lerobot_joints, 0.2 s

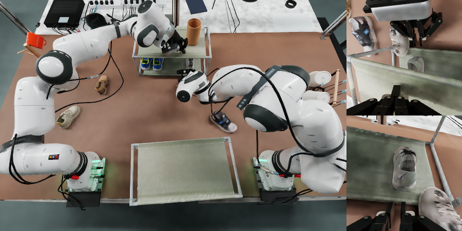R joints 60 46 -16 -100 -79 147 116, 580 -81 30, 77 -15 -62, -1 -98 22, 16. L joints 2 69 -68 -70 52 132 125, 641 -41 204, 11 -51 -85, 6 86 -51, 0. Camera -50 18 932, 35 1 -94, -1 -100 -1
{"right_j1.pos": 60.1, "right_j2.pos": 46.3, "right_j3.pos": -16.1, "right_j4.pos": -99.6, "right_j5.pos": -78.9, "right_j6.pos": 147.3, "right_j7.pos": 115.6, "right_grip.pos": 17, "left_j1.pos": 1.6, "left_j2.pos": 69.4, "left_j3.pos": -68.0, "left_j4.pos": -70.2, "left_j5.pos": 51.7, "left_j6.pos": 132.3, "left_j7.pos": 125.0, "left_grip.pos": 0}

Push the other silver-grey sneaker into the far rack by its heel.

{"right_j1.pos": 67.2, "right_j2.pos": 37.0, "right_j3.pos": -16.0, "right_j4.pos": -113.1, "right_j5.pos": -80.8, "right_j6.pos": 142.7, "right_j7.pos": 123.4, "right_grip.pos": 17, "left_j1.pos": 1.2, "left_j2.pos": 70.0, "left_j3.pos": -67.5, "left_j4.pos": -69.9, "left_j5.pos": 51.9, "left_j6.pos": 132.3, "left_j7.pos": 125.2, "left_grip.pos": 0}
